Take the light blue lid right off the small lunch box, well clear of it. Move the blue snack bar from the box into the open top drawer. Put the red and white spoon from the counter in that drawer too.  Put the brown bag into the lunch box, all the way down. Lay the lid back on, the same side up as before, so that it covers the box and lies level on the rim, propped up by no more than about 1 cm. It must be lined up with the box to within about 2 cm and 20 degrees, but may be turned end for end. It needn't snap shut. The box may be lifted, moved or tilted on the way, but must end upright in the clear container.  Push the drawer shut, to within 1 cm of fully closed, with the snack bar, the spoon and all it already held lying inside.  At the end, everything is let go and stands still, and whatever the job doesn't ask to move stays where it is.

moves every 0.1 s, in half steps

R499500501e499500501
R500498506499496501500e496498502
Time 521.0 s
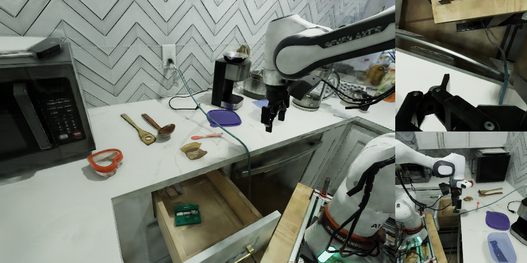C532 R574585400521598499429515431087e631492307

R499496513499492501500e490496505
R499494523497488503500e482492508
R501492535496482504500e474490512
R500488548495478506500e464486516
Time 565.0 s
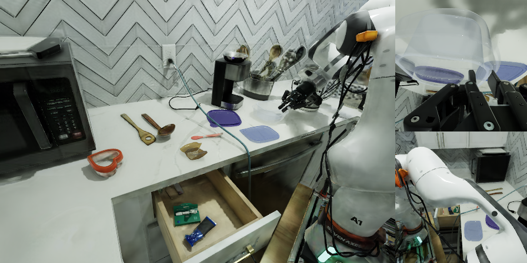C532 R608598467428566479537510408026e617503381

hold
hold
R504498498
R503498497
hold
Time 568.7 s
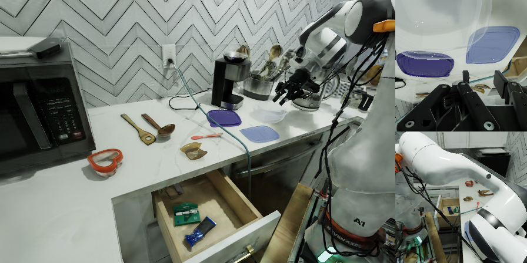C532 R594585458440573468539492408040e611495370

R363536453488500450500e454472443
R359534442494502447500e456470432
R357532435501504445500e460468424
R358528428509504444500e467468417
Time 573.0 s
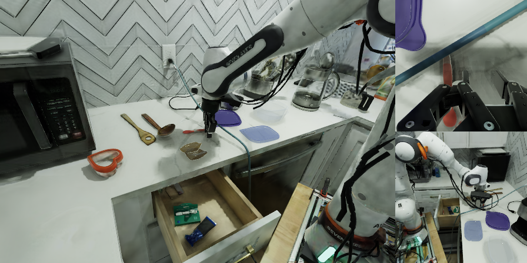C532 R516612424500600500518500402040e590489350

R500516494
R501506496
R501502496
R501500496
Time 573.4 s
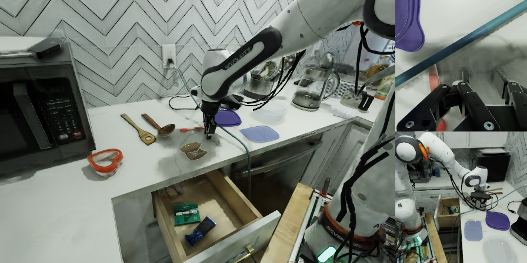C532 R516613424500600500518500402040e590489350

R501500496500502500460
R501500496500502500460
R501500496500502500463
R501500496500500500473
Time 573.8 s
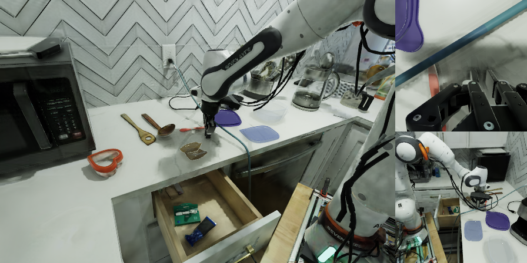C532 R516613424500600500517500401013e590489350

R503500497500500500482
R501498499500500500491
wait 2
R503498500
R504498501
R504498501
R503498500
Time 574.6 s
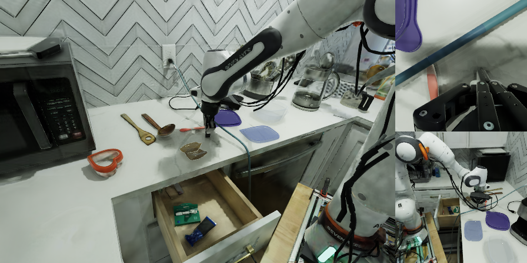C532 R516613424500600500517500401000e590489350

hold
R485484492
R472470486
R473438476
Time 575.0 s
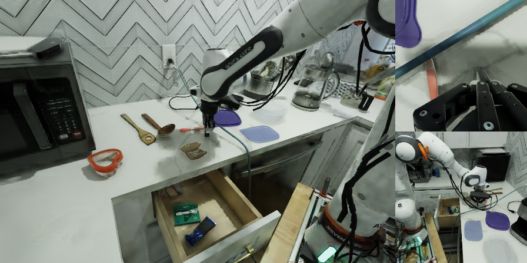C532 R514611423499600501517501401000e591489349

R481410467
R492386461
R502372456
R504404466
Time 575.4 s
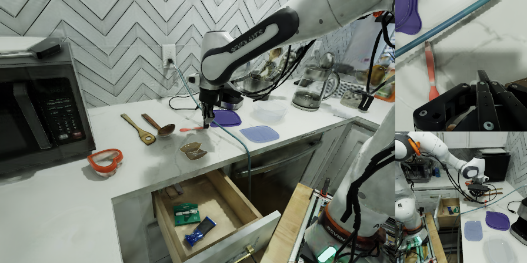C532 R513597418499600502517502401000e596487343

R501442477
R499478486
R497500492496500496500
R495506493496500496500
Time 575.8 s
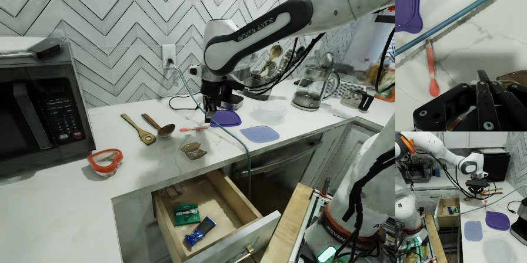C532 R514591417499600502517502401000e599486339

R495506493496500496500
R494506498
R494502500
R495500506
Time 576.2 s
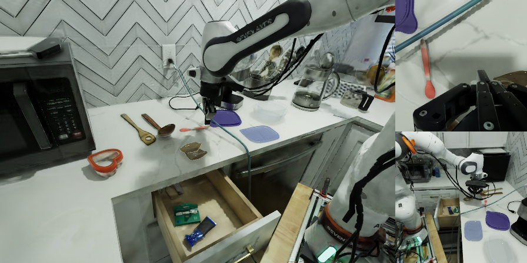C532 R514592415500600501517501401000e599486340

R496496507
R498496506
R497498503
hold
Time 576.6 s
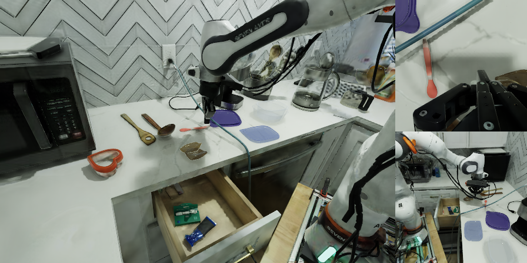C532 R513592416500600500517500401000e598486340

hold
hold
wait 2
R490508526500498500540
R479516554500498500540
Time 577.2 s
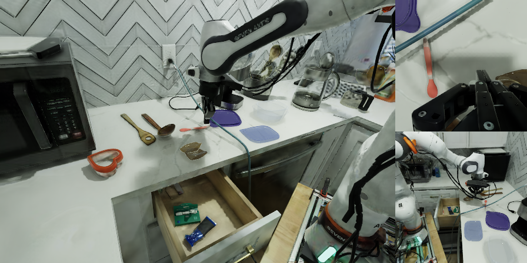C532 R513592417500600500517500401007e597486342

R473522567499498501537
R465530581499498501528
R460534590499496501519
R460530587499496501511
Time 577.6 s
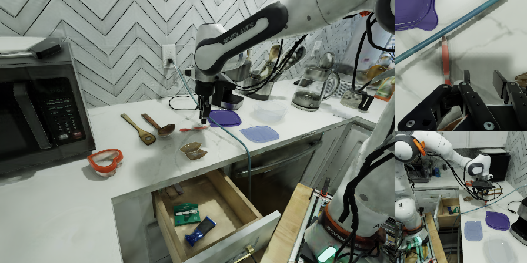C532 R509595427501600500516500401038e591489348

R461538583
R465546579
R474558557
R481566539
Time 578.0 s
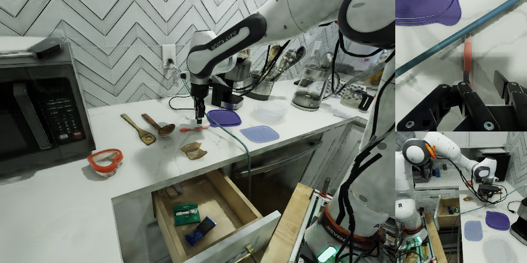C532 R505602436502600499516499401039e583493356

R486568525502496504500
R490564515502496504500
R492548512500496506500
R495536509500496506500
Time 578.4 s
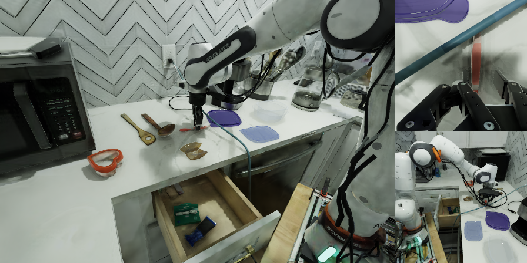C532 R504611437503600499516498401039e580496360

R496520507502496507500
R496510507502496507500
R498504506502496507500
R499502504502496507500
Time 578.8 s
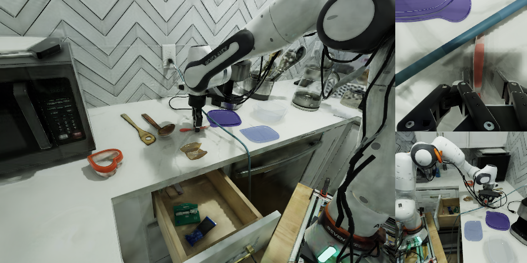C532 R504613438503600499516499401039e579497361

R499502504502496507460
R499502504502496507460
R501504501500498506463
R503504497499498504473
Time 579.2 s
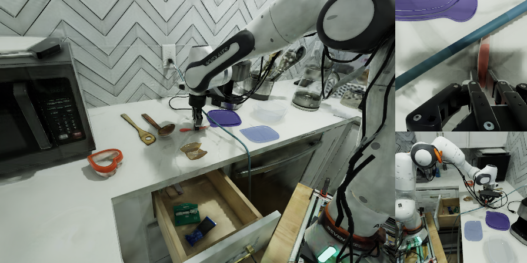C532 R504613439501600501518500402015e579497361

R501502493497500503482
R499500492499500501488
R499500492499500501488
R499500492499500501488
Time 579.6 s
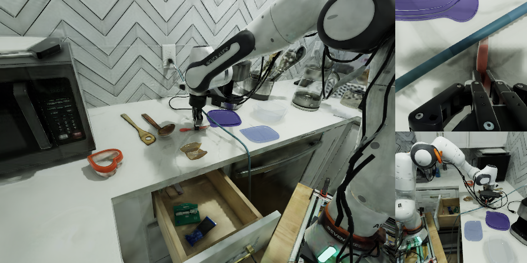C532 R504613439500600500518500402011e579497361

R499500492
R502500494
hold
hold
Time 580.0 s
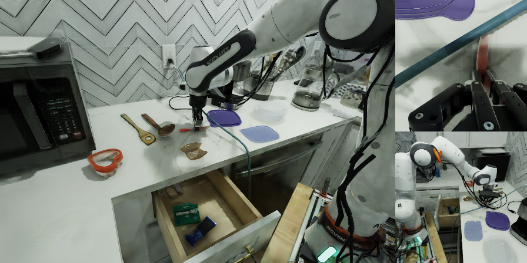C532 R504613438500600500518500402011e580496360

R496484486
R491466471
R495436458
R502410446
